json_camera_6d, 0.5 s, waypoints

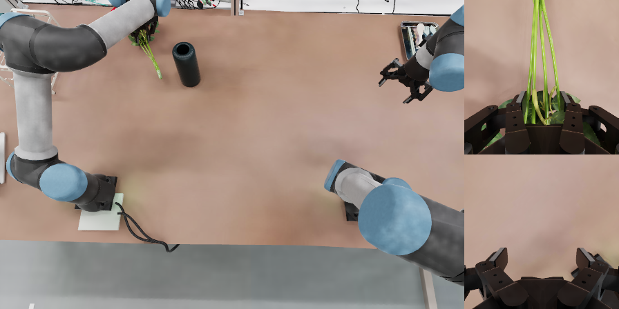R 530 -205 817, -1 34 94, 72 65 -23, 85. L -420 -543 1169, -23 51 83, -83 35 -44, 40. Camera 1018, 0 -31 -95
{"right": {"position": [0.530, -0.205, 0.817], "rotation": [0.693, -0.674, 0.255, 0.720, 0.655, -0.228], "gripper": 0.085}, "left": {"position": [-0.420, -0.543, 1.169], "rotation": [0.515, 0.786, -0.341, -0.826, 0.348, -0.443], "gripper": 0.040}}

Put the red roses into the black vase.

{"right": {"position": [0.529, -0.205, 0.817], "rotation": [0.693, -0.674, 0.255, 0.720, 0.655, -0.228], "gripper": 0.085}, "left": {"position": [-0.373, -0.565, 0.985], "rotation": [0.317, 0.946, -0.061, -0.927, 0.296, -0.233], "gripper": 0.000}}
